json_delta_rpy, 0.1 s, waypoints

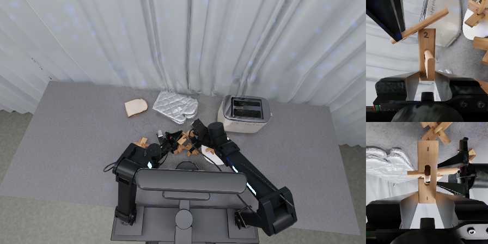R 359 -22 222, 43 61 -67, -73 67 14, 27. L 385 32 163, 73 -67 -14, -28 -10 -96, 27. Camera 73 25 1054, 39 0 -92, 3 -100 1

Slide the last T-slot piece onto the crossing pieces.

{"right": {"position": {"x": -4.4, "y": -4.2, "z": -9.9}, "rotation": {"roll": -0.5, "pitch": 0.3, "yaw": 0.2}, "grip": 0.19}, "left": {"position": {"x": -0.2, "y": -0.4, "z": 0.2}, "rotation": {"roll": 0.0, "pitch": 0.1, "yaw": -0.2}, "grip": 0.18}}
